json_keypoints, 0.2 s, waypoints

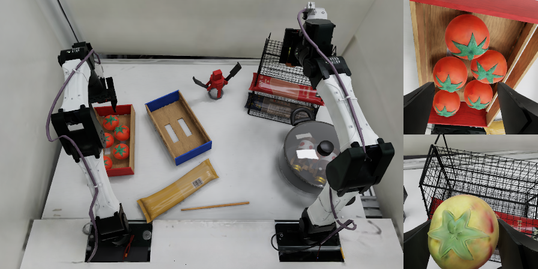R 507 -258 311, 89 -6 -45, -8 -100 -1, 64. L 412 396 120, 9 2 -100, 28 -96 1, 69. Camera -155 46 951, 49 -1 -87, 0 -100 1
{"right": {"points": [400.0, -250.3, 365.2, 510.4, -215.9, 312.1, 503.8, -300.1, 310.9]}, "left": {"points": [401.9, 393.5, 239.9, 425.0, 353.2, 120.7, 399.8, 438.2, 120.1]}}

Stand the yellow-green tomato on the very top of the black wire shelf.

{"right": {"points": [428.9, -277.9, 363.0, 537.6, -251.8, 304.1, 527.7, -329.9, 303.8]}, "left": {"points": [402.3, 392.8, 240.1, 424.4, 353.5, 120.5, 400.2, 437.8, 120.5]}}
